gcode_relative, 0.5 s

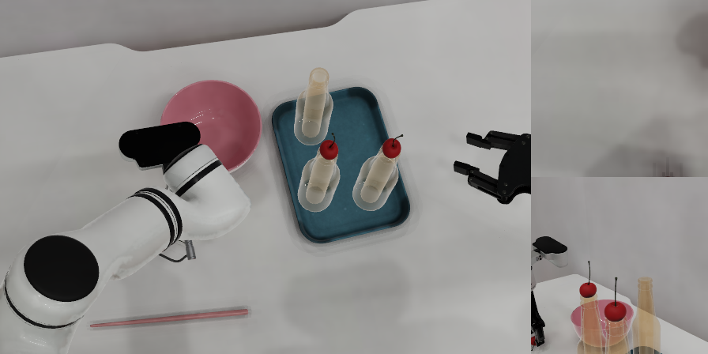R 375 -253 194, 58 75 -31, 79 -61 0, 35. L 387 154 34, 12 23 -97, 8 -97 -22, 38. Camera 120 57 1033, 31 -6 -95, -18 -98 0

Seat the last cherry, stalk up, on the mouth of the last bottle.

T1 G91 G1 X0.0 Y0.0 Z0.0 A0.0 B0.0 C0.0 S34.0
T2 G91 G1 X0.2 Y0.0 Z-0.4 A0.1 B11.8 C-46.7 S38.0
